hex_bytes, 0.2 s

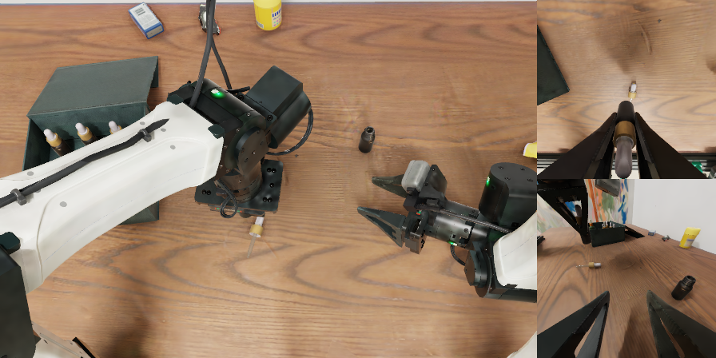R 124 642 281, -85 23 47, 48 -3 88, 49. L -64 598 259, -3 99 13, 99 4 -13, 22. Camera 711, -5 90 44, 100 5 0

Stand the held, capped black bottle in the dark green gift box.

8089548266DE7F585A73D8805EE71482480479DE34
